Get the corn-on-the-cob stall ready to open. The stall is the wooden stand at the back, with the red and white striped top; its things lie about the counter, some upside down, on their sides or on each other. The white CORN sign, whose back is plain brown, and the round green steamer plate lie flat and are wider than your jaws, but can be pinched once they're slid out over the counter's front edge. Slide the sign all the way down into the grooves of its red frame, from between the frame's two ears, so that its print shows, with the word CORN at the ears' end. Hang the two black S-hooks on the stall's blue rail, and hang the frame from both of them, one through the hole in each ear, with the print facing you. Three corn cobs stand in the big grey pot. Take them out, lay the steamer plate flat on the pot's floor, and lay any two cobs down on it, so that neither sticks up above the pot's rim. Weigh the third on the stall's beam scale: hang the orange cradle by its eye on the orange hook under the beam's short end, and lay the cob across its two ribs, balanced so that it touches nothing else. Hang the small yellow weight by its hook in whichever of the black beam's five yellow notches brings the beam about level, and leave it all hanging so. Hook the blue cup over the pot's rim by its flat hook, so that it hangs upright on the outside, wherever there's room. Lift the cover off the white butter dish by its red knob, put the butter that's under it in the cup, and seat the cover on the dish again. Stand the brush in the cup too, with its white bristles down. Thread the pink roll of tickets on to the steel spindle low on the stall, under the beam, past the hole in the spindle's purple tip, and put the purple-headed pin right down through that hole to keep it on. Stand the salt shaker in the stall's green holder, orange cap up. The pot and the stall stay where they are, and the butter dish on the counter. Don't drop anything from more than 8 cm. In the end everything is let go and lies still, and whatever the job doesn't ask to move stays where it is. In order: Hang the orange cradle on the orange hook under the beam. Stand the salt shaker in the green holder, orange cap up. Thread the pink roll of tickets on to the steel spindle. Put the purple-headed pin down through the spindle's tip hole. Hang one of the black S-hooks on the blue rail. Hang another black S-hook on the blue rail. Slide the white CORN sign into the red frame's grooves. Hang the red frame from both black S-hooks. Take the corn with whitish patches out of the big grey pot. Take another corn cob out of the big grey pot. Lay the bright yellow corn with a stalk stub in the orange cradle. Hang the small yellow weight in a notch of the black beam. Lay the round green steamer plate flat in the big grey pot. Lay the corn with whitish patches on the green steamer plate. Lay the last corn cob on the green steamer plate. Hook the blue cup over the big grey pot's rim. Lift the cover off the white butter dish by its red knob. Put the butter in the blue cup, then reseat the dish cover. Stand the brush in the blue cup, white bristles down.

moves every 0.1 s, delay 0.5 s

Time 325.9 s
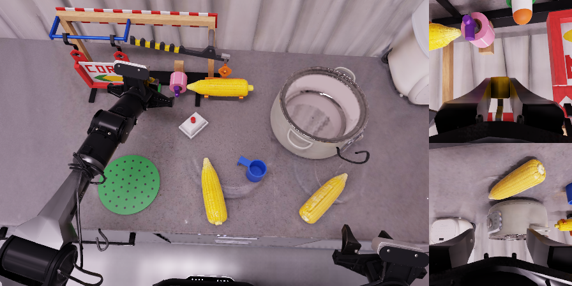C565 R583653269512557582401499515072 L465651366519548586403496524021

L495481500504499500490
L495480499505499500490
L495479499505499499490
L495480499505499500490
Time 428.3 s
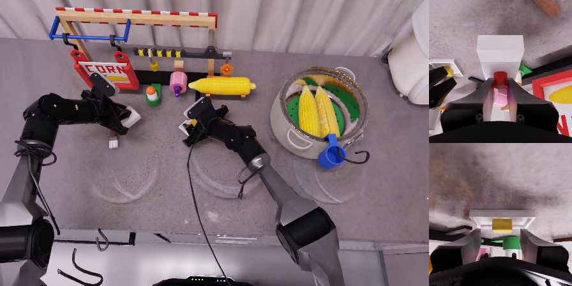C565 R487688355443562555431501427054 L444669350545575548428499570015

R499502499499500500466
R500500500499500500481
hold
hold
hold
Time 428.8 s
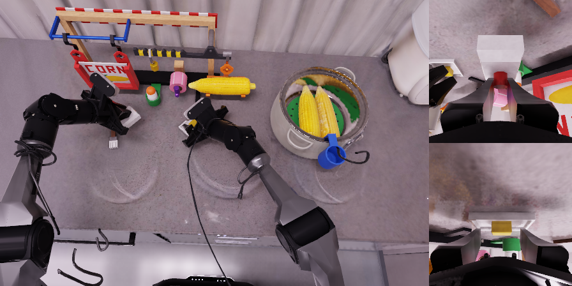C565 R486689354443562554431500427040 L444669350545575548428499570015

R500500499500500500506
hold
hold
hold
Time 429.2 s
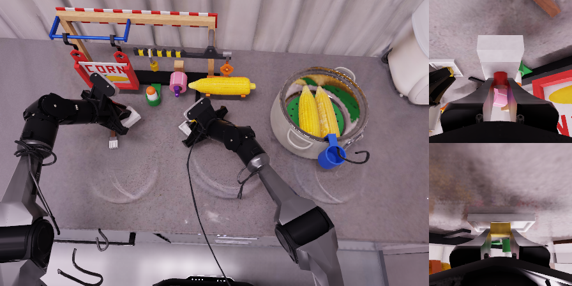C565 R486690354443562554431500427026 L444669350545575548428499570015

R500495499
R500491499
R501478499
R502465498
R511456497501501499500
R521454495502503499500
R537454492503506497500
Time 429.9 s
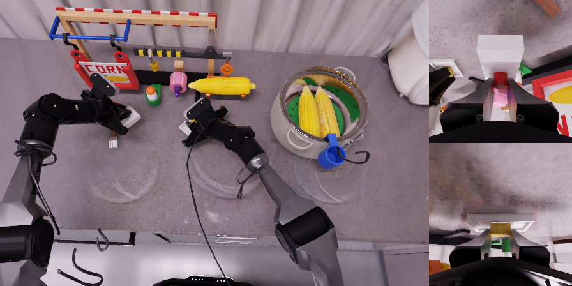C565 R486690354443562554431500427026 L444669350545575548428499570015

R551455490503509496500
R560460486503510495500
R563463482503511494500
R564469479502512494500
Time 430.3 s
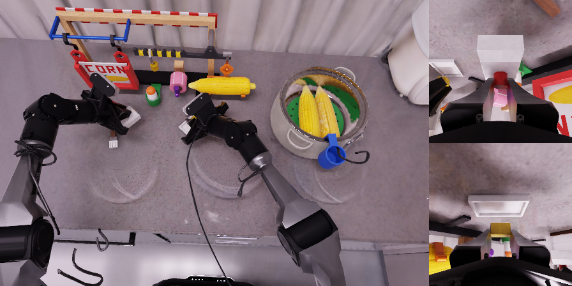C565 R487681353444563553431500427026 L444669350545575548428499570015

R564474478502512495500
R567483481501514496500
R570490485500516497500
R573497491499519499500
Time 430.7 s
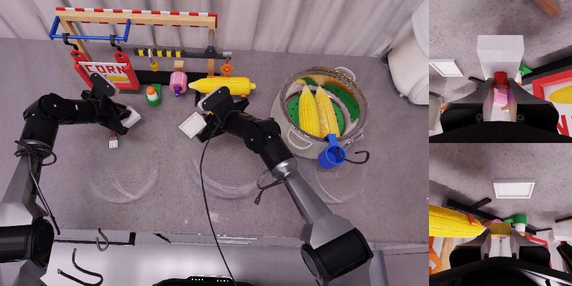C565 R502665347451564559426505433026 L444669350545575548428499570015

R575501495498520501500
R574504496498521502500
R573506496499522503500
R571508493499522503500
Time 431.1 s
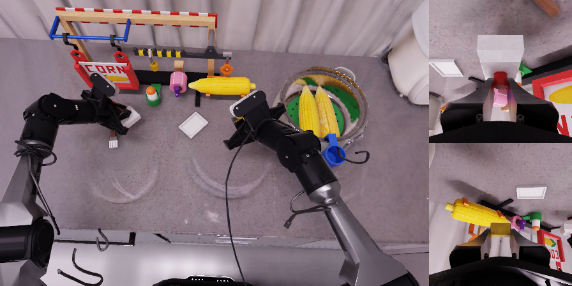C565 R522653338462564567418510444026 L444669350545575548428499570015

R571509491499522503500
R567508487499521503500
R562506484500521503500
R552507483501518503500
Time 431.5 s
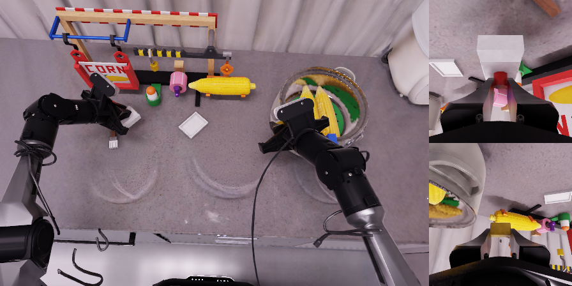C565 R545650332476565572407507463026 L444669350545575548428499570015

R544508484501516502500
R529517493501510500500
R517524500500505499500
R510523506
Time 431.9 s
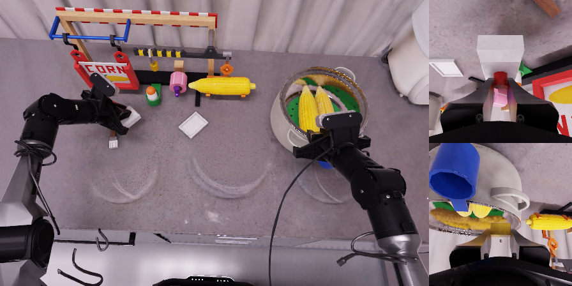C565 R568648323493564576401501489026 L444669350545575548428499570015

R507519509
R506514510
R506512510
R506513510
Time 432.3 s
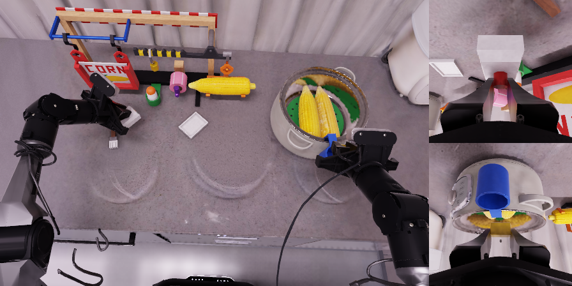C565 R577648316500562578400498502026 L444669350545575548428499570015

R506513510
R505512508
R503510505
R502506503
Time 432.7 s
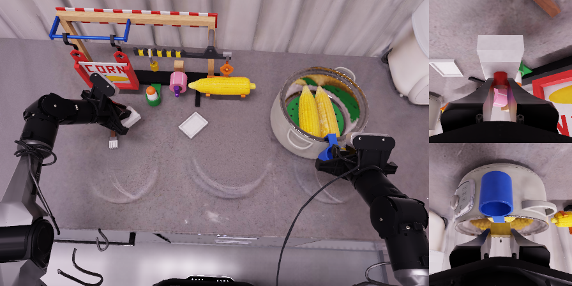C565 R578650315501562579400499503026 L444669350545575548428499570015

R501502501
hold
hold
hold
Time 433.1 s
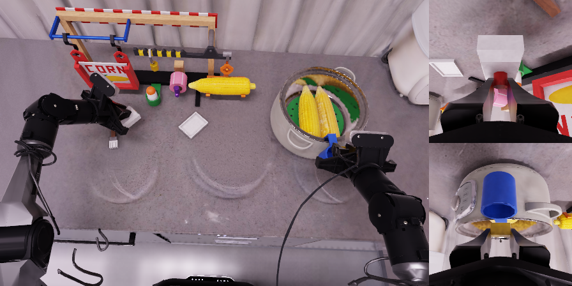C565 R579652317502562578400499503026 L444669350545575548428499570015

R500503500
R500506500
R500508500
R500509500
R499509500
R499507501
R499504501
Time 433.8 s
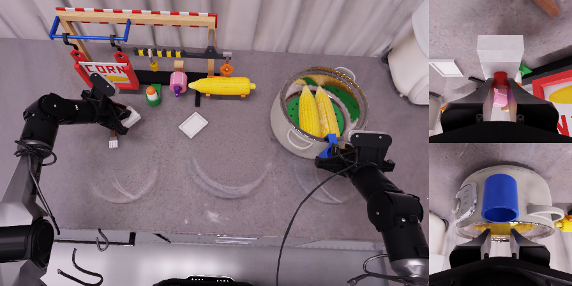C565 R579653318502563578400500503026 L444669350545575548428499570015

R499501501
R499500500
hold
R499500500500500501514 L515501499
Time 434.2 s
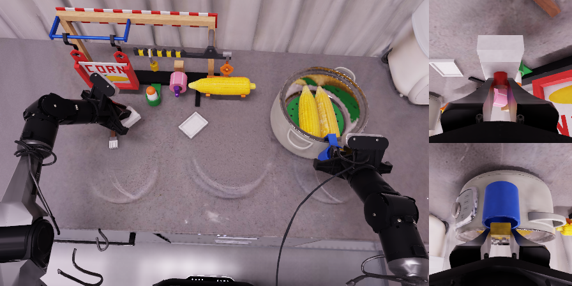C565 R580656317503563578400501503026 L444669350545575548428499570015

R499500500500500501510 L530501498
L549502499
L560502502500500501490
R500487498 L564502507501500501490
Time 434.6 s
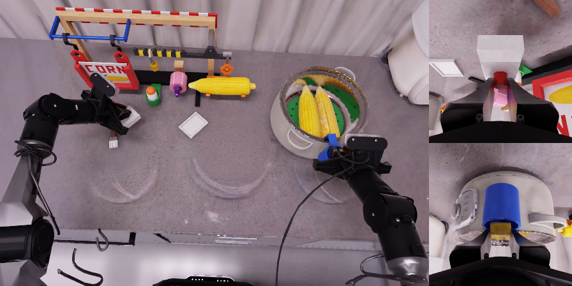C565 R580657318503563578400501503026 L444669350545575548428499570015

R500474496 L563502513
R500468494 L558502519504498500490
R501466491 L553503522504497499490
R503474488 L545504520504497499490
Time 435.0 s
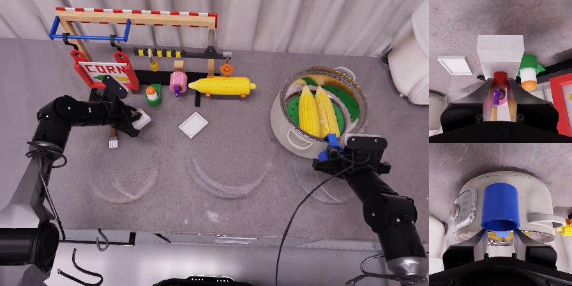C565 R579657318502563578400500503036 L454669349546576546429500571015

R505480485500501500500 L540505517503497500490
R512487465500503500500 L531503513503498500490
R518491445500504500500 L525501511504498500490
R518501431499505500500 L514499510504498500490
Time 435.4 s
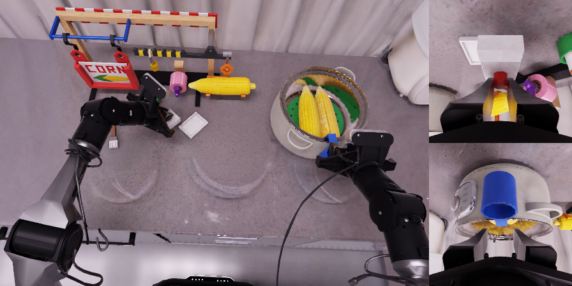C565 R579651317502562578400499503036 L476670349547576545430500572015

R514510426499504501500 L506496510505498501490
R506519429499504502500 L501494510505498501490
R500524433499503502500 L500493510505499501490
R494525443500502501500 L501493509505499501490
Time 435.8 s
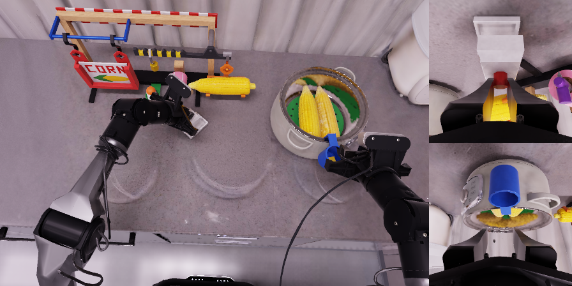C565 R583643308505561579400500506036 L490674351547576544430502571015

R492524451501501501500 L500494508505499501490
R491521465501500501500 L500496506504499501490
R490518476500499501500 L501497505503499500490
R491514489498499502500 L501498503
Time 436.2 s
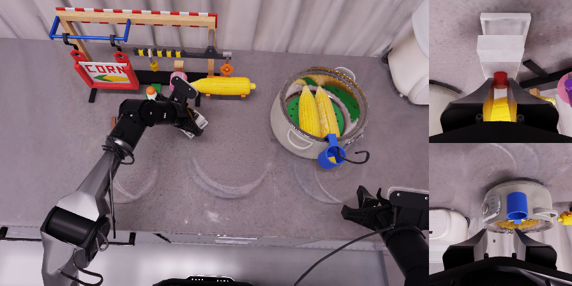C565 R586645286509559580401500512036 L491674352547576544429502571015

R494511497497499503500 L501498502
R497509501496499504500
R499508503496500504500
R498508503496499504500
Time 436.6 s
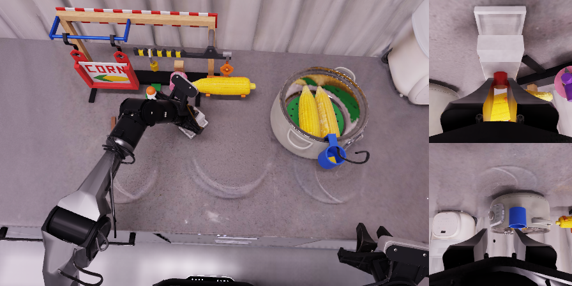C565 R585649269514554583401502515036 L491674353546575547429500570015

R497508503496499504500
R498508503497499504500
R498505502498499503500
R498504501
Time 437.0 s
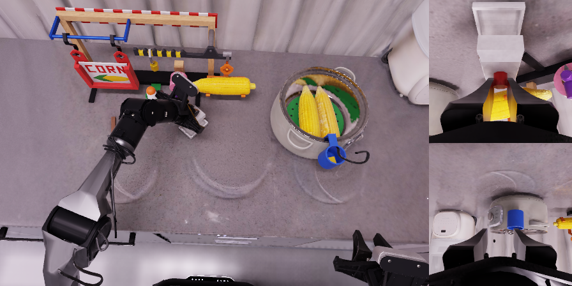C565 R583651266514553584401503515036 L492673354546575548429499570015

R499502500
hold
hold
hold
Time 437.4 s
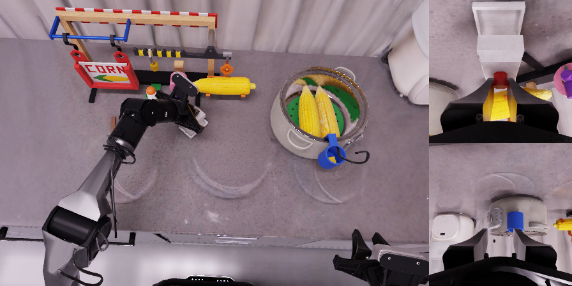C565 R583652267513554583401501514036 L492673354546575548429499570015

hold
hold
L500508500
L500515500
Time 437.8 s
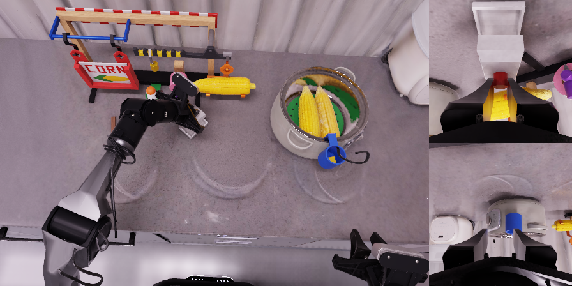C565 R583652267511555583401500513036 L492673354546575548429499570015

L499515500
L500511498
L500505498
L500503498
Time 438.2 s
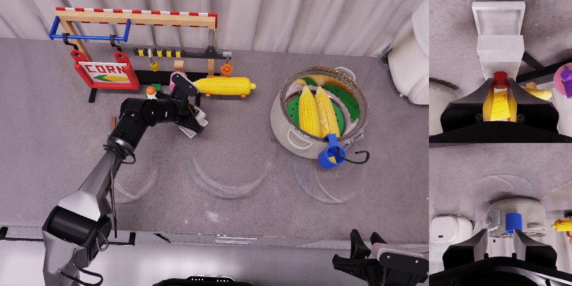C565 R583652267511555583401500513036 L492673354546575548428499570015

L500503497
L500503497
L500503498
hold
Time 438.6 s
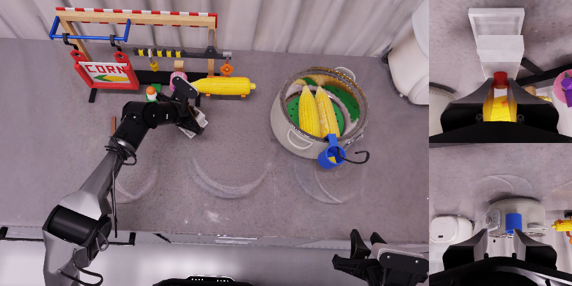C565 R583652267511555583401500513036 L491676355546574549428498569015

hold
hold
L500502500
L500505500
L500506500
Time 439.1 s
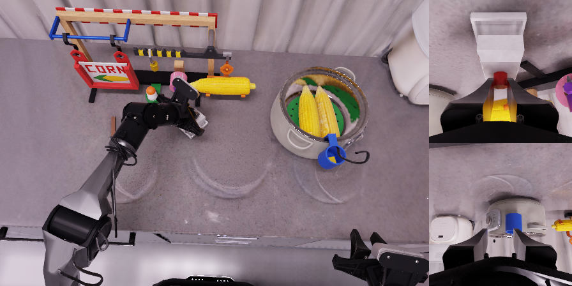C565 R583652267511555583401500513036 L492677354546575548428499570015

L500505500
L500503501501500499490
hold
hold
L499498500
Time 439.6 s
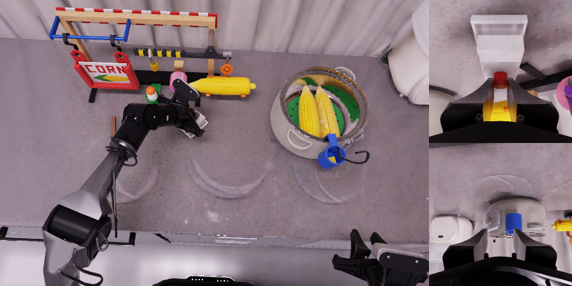C565 R583652267511555583401500513036 L492679354546575548428499570015

L499498500
L499498500
L499498501
L499501501
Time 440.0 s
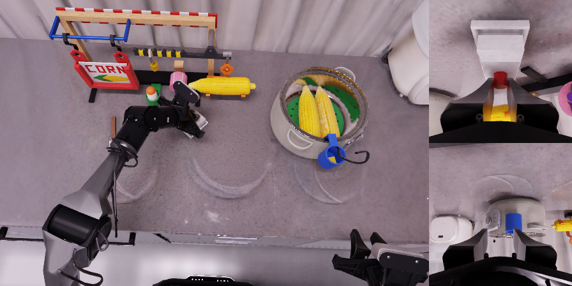C565 R583652267511555583401500513036 L492680354546574548429499570015

L499503501
L500506500
L500508500
L500506500
L499503500
L500502500
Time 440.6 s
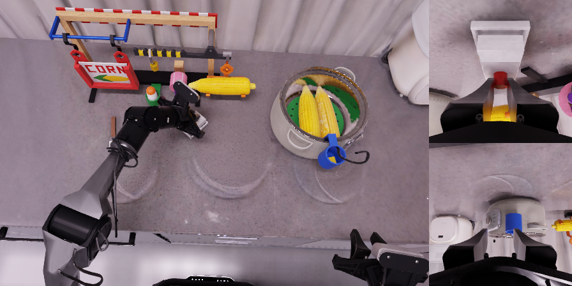C565 R583652267511555583401500513036 L492681354547574548429499570015

L500503500
L500503500
L499502500
L499502500
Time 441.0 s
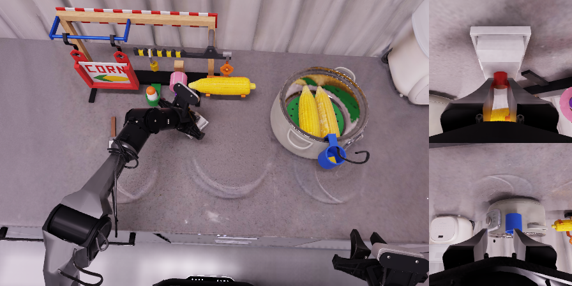C565 R583652267511555583401500513036 L492682354547574549429499570015

L500502500
L500502500
L500502500
hold
hold
hold
hold
L500501500500500500516
L500501500500500500516
L500501500500500500512
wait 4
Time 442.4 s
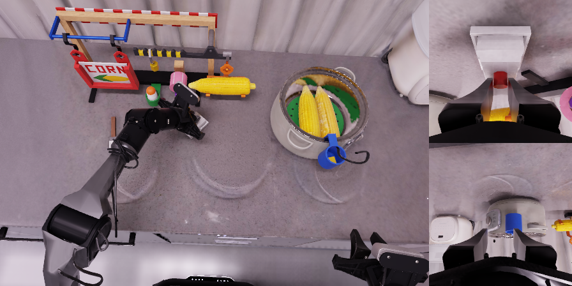C565 R583652267511555583401500513036 L492682354547574549429499570023

hold
L499488498
L498475496
L497469496
L496464495
L491470496499498501500
L486478497497496501500
L464492498492488502500
L444503499489480503500
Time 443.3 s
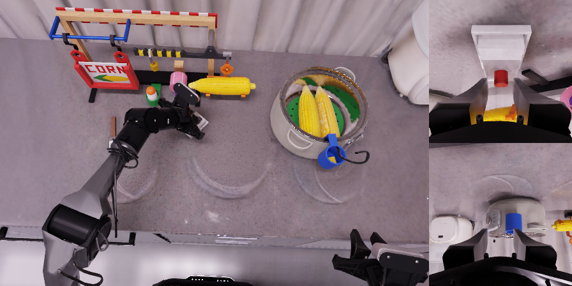C565 R583652267511555583401500513036 L492680354547574548429500570029

L428509498486473504506
L421513495485470505506
L420515489485469505505
L421516486485469505500
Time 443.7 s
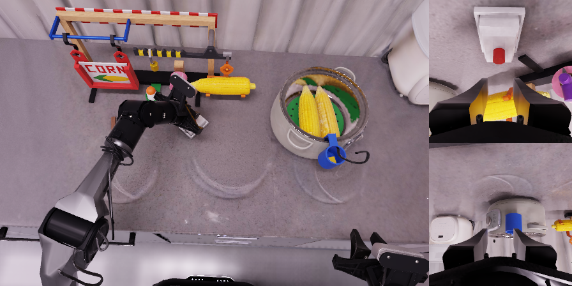C565 R583652267511555583401500513036 L490673353545575548427501568029

L424514482486469505500
L426513480487470506500
L434510479489473506500
L441508480490476506500
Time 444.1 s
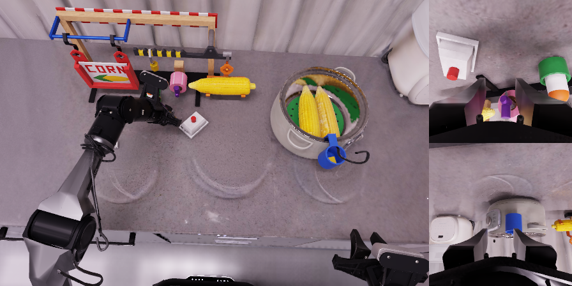C565 R583652267511555583401500513036 L468676355528583548410505544035

L455505482492481505500
L465504484494486505500
L478503488495492504500
L486502490496496504500
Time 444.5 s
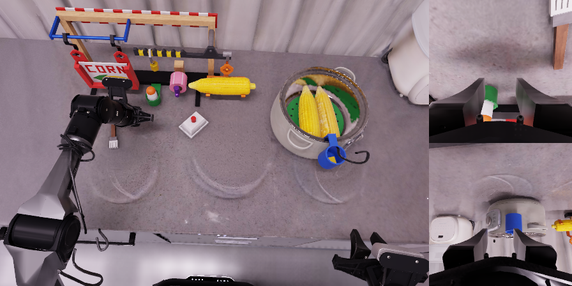C565 R583652267511555583401500513036 L444680353509590543401505510036

L491502492496498504500
L492502492496498504500
L492503492496499504500
L492503492496499504500
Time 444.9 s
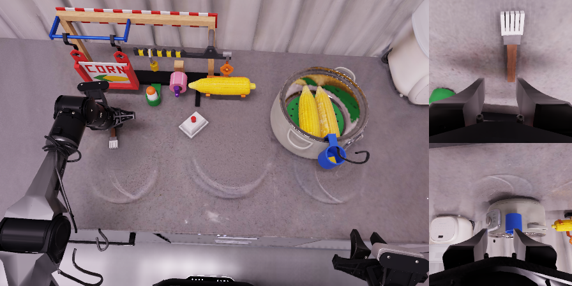C565 R583652267511555583401500513036 L431681350499592539401503490036

L494502494497499503500
L496501496
L498501498
hold
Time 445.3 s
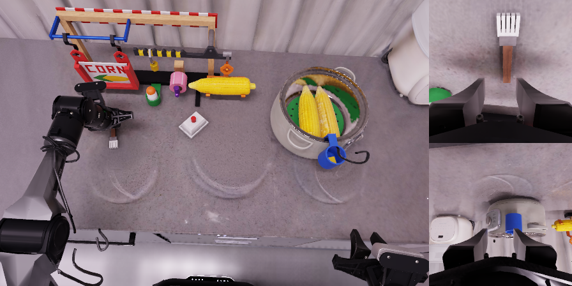C565 R583652267511555583401500513036 L429681350497592538401502488036

hold
hold
L500508501
L500515501
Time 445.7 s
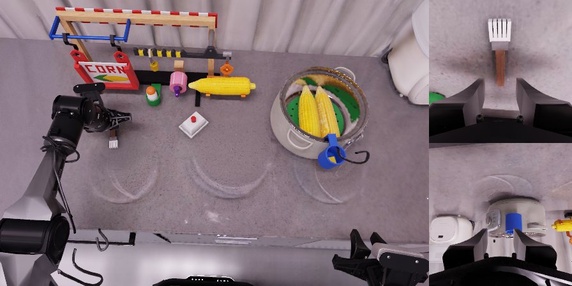C565 R583652267511555583401500513036 L428682348495593536401499487036

L500519502
L500517505
L500513506
L500512506
L500513505
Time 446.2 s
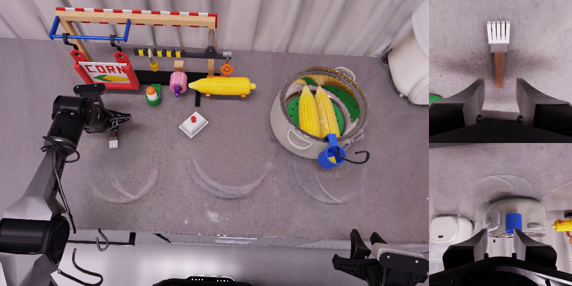C565 R583652267511555583401500513036 L428683347494594535401499487036

L500515505
L500515505
L500515505
L500514504
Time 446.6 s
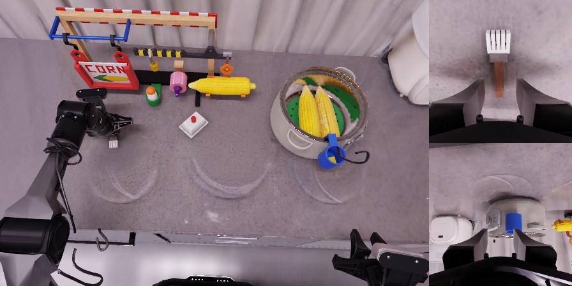C565 R583652267511555583401500513036 L428686347494593535401499487036

L500511504
L500509504
L500508504
L500507504
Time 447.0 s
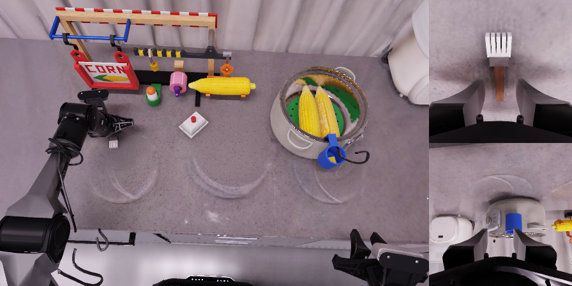C565 R583652267511555583401500513036 L428689348494593536401499487036

L500507503500501500464
L500506502500500500464
L499503502500500500479
L499502501500500500490
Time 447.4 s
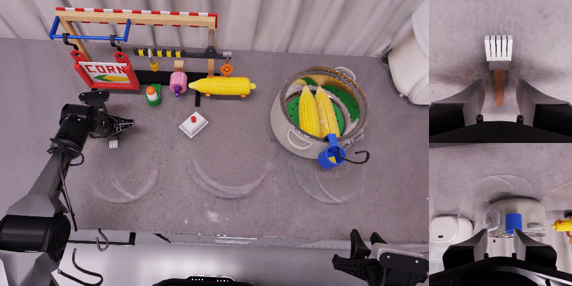C565 R583652267511555583401500513036 L428690348494593536401499487036

L499502500500500500490
L500502500500501500490
hold
hold
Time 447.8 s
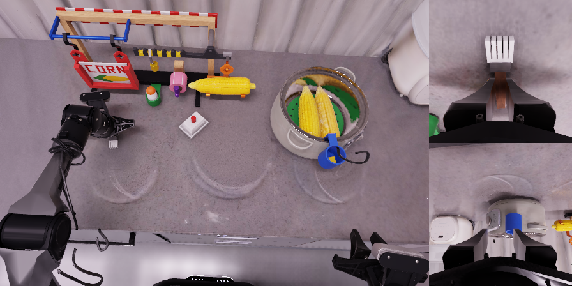C565 R583652267511555583401500513036 L428691348494593536401499487012

hold
hold
hold
hold
R492494511498500510500 L500496500
